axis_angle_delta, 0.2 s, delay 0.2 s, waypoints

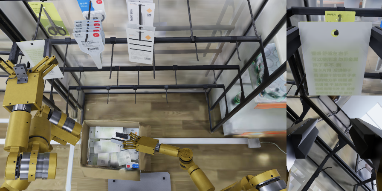R 326 98 599, 30 93 -20, -61 36 71, 43. L 498 271 1257, 98 5 -17, 5 -100 0, 82. Camera 68 -50 1909, 35 -1 -94, -5 -100 -1

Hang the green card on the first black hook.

right position: 0.1 0.0 -0.1; rotation: -0.22 -0.26 0.94 0.4; gripper: 4.5
left position: 0.3 0.0 -0.1; rotation: -0.26 -0.15 -0.95 0.3; gripper: 7.0
